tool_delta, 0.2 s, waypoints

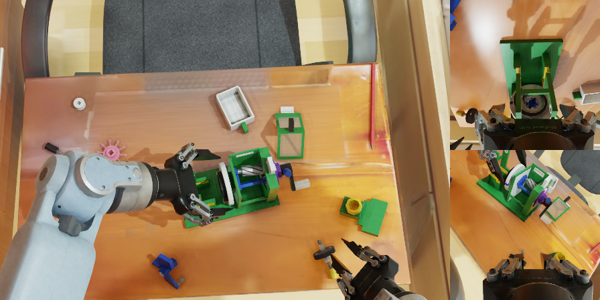R 183 1014 162, -30 74 60, 62 -33 71, 27. L -1 1032 275, 68 70 20, -24 -4 97, 89. Camera 1099, 0 95 31, 100 0 0

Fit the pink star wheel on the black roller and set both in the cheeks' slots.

R487486491500498520501 L500500500500500500501
